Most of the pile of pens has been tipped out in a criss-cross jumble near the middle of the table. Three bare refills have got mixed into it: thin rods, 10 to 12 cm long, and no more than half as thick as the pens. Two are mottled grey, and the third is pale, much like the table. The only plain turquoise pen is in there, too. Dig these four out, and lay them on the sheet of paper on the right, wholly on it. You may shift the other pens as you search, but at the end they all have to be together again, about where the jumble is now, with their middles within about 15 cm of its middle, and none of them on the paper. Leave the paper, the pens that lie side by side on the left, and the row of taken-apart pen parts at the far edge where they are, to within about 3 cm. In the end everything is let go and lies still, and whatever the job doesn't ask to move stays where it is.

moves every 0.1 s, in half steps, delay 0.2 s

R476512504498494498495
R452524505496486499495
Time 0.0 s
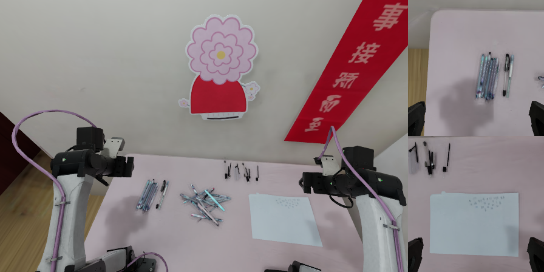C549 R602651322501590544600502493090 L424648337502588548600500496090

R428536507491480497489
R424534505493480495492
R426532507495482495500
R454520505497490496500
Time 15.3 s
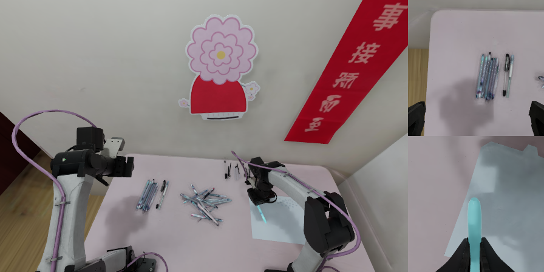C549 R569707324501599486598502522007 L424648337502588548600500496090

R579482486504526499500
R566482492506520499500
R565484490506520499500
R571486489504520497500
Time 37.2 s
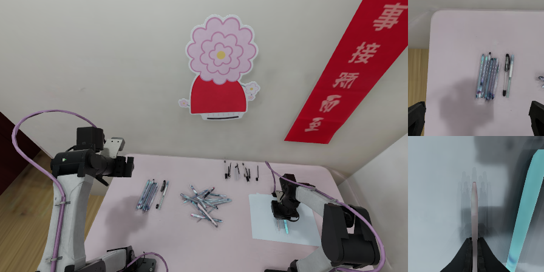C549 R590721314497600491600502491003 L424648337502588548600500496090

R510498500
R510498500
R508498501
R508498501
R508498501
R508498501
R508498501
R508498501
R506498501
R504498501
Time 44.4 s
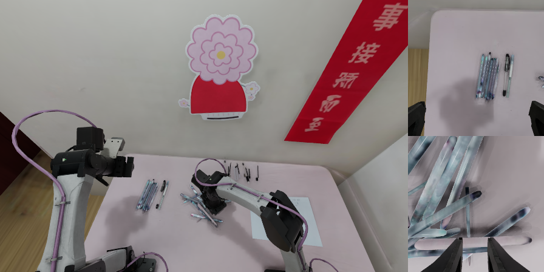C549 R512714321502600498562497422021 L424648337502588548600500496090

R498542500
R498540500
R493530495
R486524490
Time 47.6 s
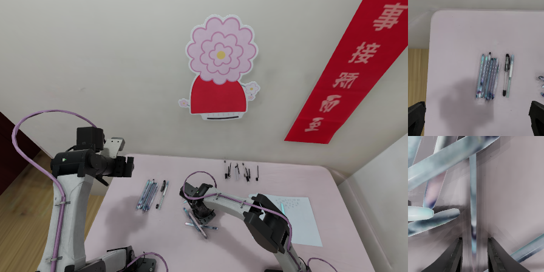C549 R502723314502600498562497421021 L424648337502588548600500496090

R510490502
R510490502
R510490502
R510490502
R510490502
R505490503
R497490505
R492490503
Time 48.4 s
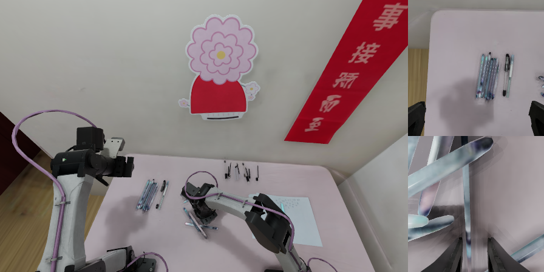C549 R504723314503600498562496421021 L424648337502588548600500496090

R492490503
R492490503
R492490503
R492490503
R492490503
R492492503
R494494503
R494496501
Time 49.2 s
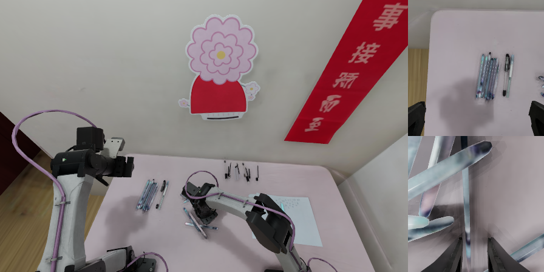C549 R504722314502600498562497422021 L424648337502588548600500496090

R496498501
R496498501
R496498501
R496498501
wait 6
R496504501
R498508502
R498510502
R500514502
R502518500
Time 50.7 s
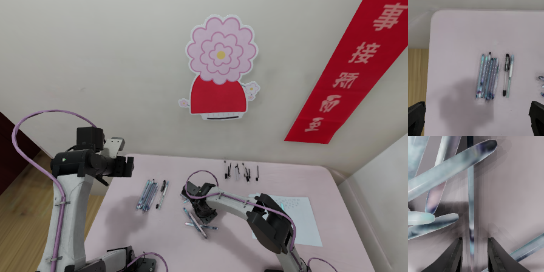C549 R503722315501600499562499422021 L424648337502588548600500496090

R504522499498502498500
R506522499
R508522497
R509522495
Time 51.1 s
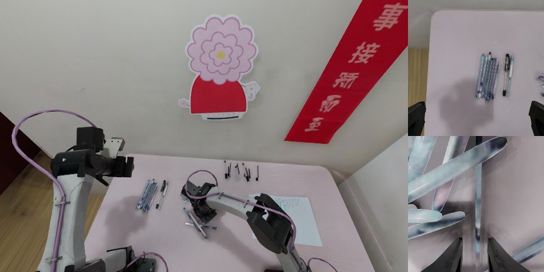C549 R502722315499600500562501422021 L424648337502588548600500496090

R511522494495502497500
R511522494495502497500
R509520495495502497500
R505516495
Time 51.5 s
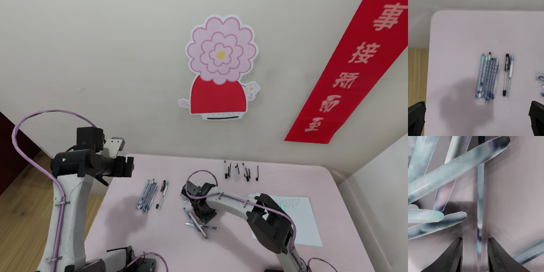C549 R503722315499600500562501422021 L424648337502588548600500496090

R505514495
R505516495
R505516495
R505516495
R507516495
R505514495
R507514495
R507514495
R505514495
R505518495
R505522493
R507522493
R507522493
R507520493495502495500
R505518493495502497500
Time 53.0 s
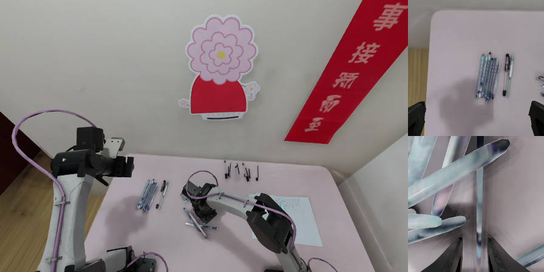C549 R503723315499600501562501421021 L424648337502588548600500496090

R505518495
R505518493
R505518493495500497500
R505518493
R507518495495502497500
R507518493495502497500
R505518493495502497500
R505518493495500497500
R505518493495500497500
R505514493495502497495
R505512493495502497495
R505512495495502497490
R505512495495500497492
R505512493495500497493
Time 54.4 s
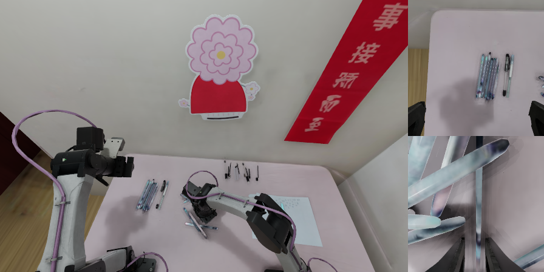C549 R503723315499600501562501421013 L424648337502588548600500496090

R505512493495502497495
R505512493495502497495
R505512495
R505512495
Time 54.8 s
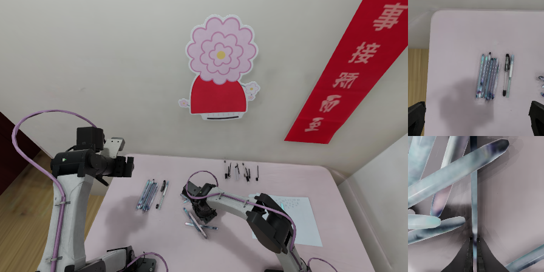C549 R503723315499600501562501421002 L424648337502588548600500496090

R505512493
R505512495495500497505
R505512495
R505512495
R505512495
R505512495
R511502492
R513492494
R527486490
R537482488
R547470487
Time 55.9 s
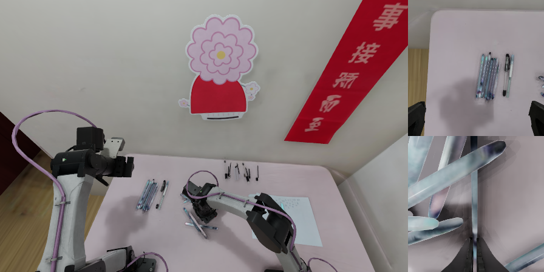C549 R504723315499600499561500421003 L424648337502588548600500496090

R549456489
R537428492
R526402496
R536396495504492501500
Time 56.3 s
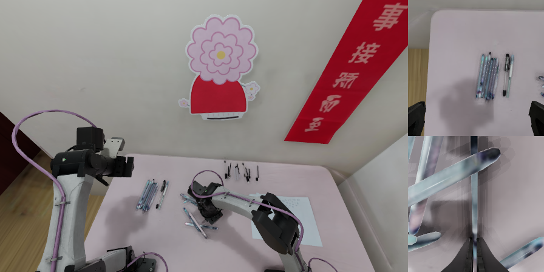C549 R511718314501600497561497421003 L424648337502588548600500496090

R550398495502486502500
R574428493502476500500
R592456490502468498500
R601484483499462496500
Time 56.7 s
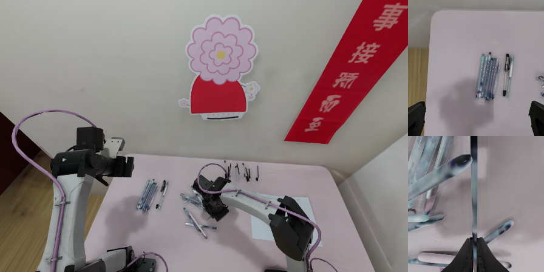C549 R516706314499600499564500423002 L424648337502588548600500496090

R571492485500468498500
R564490492502466502500
R564488496505464503500
R580490494507460503500
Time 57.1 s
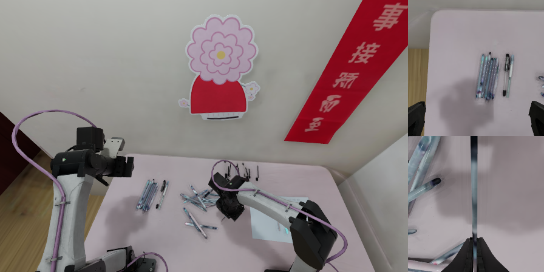C549 R531706312502600496574496433003 L424648337502588548600500496090

R559488501507468505500
R557490502507466505500
R561492503509462505500
R579494498507458503500
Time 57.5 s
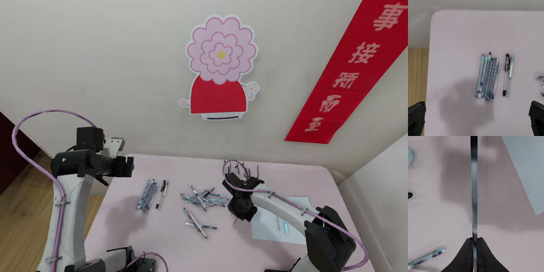C549 R544705311502600496584496445003 L424648337502588548600500496090

R559490501507466503500
R557490504509464505500
R563494501507460503500
R580498496507458503500
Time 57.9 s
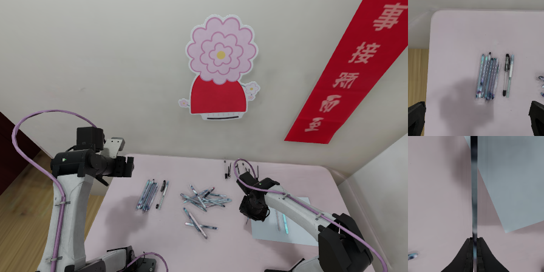C549 R555705310501600496591498458003 L424648337502588548600500496090

R561494501507466503500
R559496499506462501500
R563500501508456501500
R574504497506456501500
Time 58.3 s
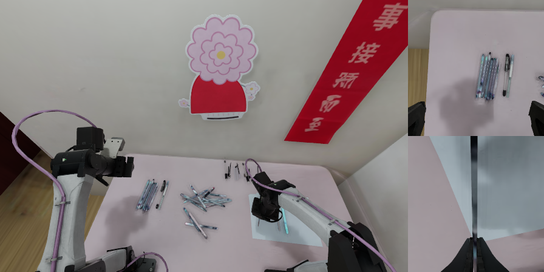C549 R567706309500600496596499471003 L424648337502588548600500496090

R575518499508462501500
R559530503508466501500
R545536505508472501500
R530536512510478500500
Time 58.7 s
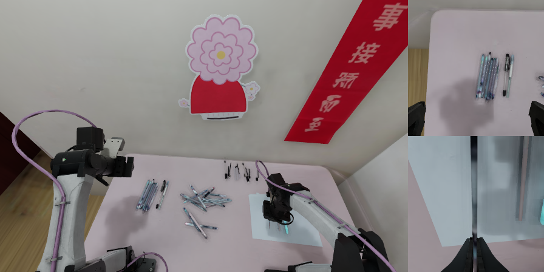C549 R579709307499600494599500483003 L424648337502588548600500496090

R519534515510484500500
R510534515510490499500
R508530513508492499500
R506526513508496499500
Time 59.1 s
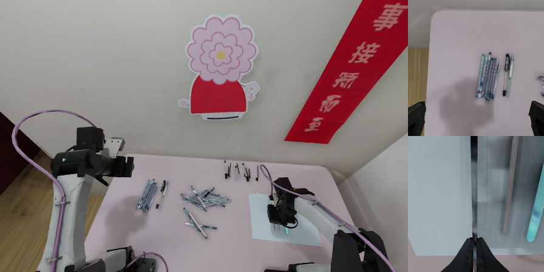C549 R582715307499600496599501490003 L424648337502588548600500496090

R506522513506496499500
R504522512506498499500
R503522510
R503522506
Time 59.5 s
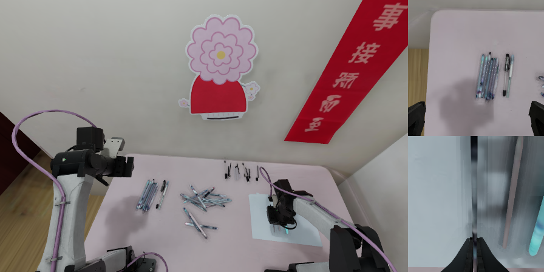C549 R583717308499600497600501491003 L424648337502588548600500496090

R503516508
R501510508
R501504508
R501502506
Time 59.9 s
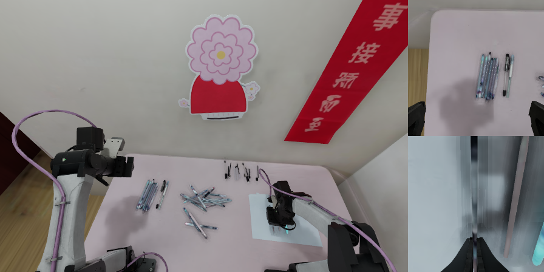C549 R583720308499600497600501491003 L424648337502588548600500496090

R501502504
R501504504
R501504504
R501502504
R501502504
R501504504
R501504504
R501504504
R500502502
R500502502
R500502502
hold
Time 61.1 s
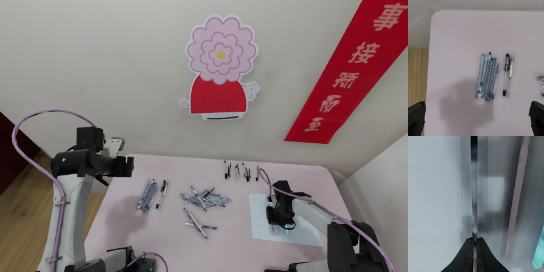C549 R583720308499600498600501491003 L424648337502588548600500496090

R502502502502498498514
R502500502502498498506
R502498502502498498505
hold
